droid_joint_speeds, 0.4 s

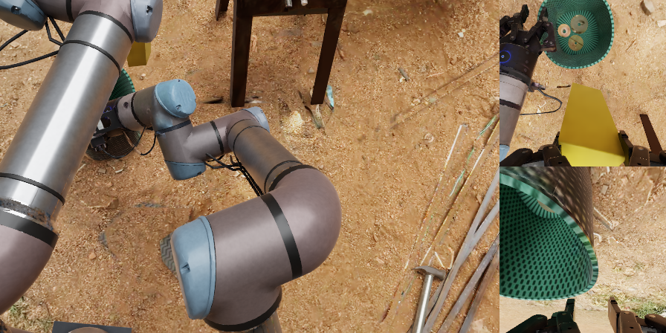R joints 117 -44 94 -165 -42 -61, 494 362 280, -8 79 -61, -99 -14 -6, 39. L joints 81 -71 80 -106 -103 65, 660 231 504, 9 -25 -96, 96 29 2, 60. Camera 152 16 1307, 28 -5 -96, 9 -99 8

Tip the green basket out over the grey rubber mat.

[0.00, 0.09, 0.01, -0.13, 0.02, 0.06, 0.55, 0.00, 0.00, 0.00, 0.00, 0.00, 0.00, 0.77]
